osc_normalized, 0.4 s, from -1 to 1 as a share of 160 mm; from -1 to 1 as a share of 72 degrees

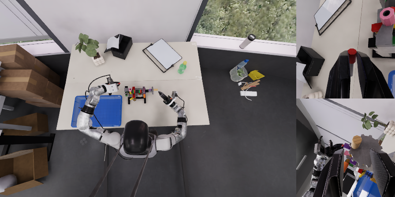R 336 -130 181, 55 76 34, 49 4 -87, 32. L 363 153 263, 58 -57 -59, -79 -21 -57, 10. Camera 19 -43 1053, 30 0 -95, 3 -100 1

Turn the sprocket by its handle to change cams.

[-0.002, 0.005, -0.002, 0.004, 0.001, 0.002, 0.24, -0.124, -0.284, 0.106, -0.334, 0.238, -0.050, 1.00]
